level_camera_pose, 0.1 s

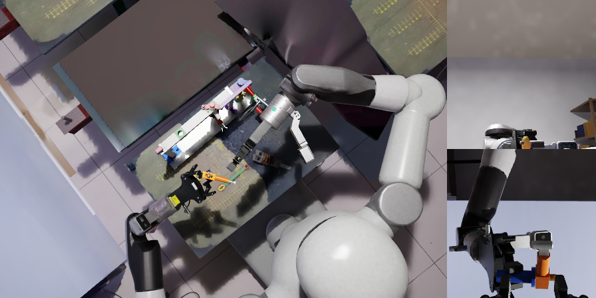R 27 945 37, -63 7 -77, -6 -100 -5, 40. L -40 972 5, 72 -50 49, 56 0 -83, 14. Camera 1302, 0 100 8, 100 0 0
R507736259437507423494400495040 L490743251572450549556500417014

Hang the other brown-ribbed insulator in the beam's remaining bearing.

R510743261440521423487402483042 L490743251572450549557500417000
